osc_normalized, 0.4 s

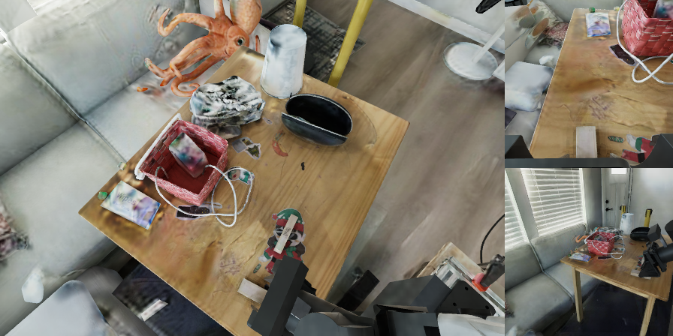R 252 200 19, 76 30 -58, 37 -93 1, 46. Camera 255 230 545, 34 -30 -89, -65 -76 1

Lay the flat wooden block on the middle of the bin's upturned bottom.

[0.000, 0.001, -0.036, -0.007, -0.006, 0.000, -0.25]
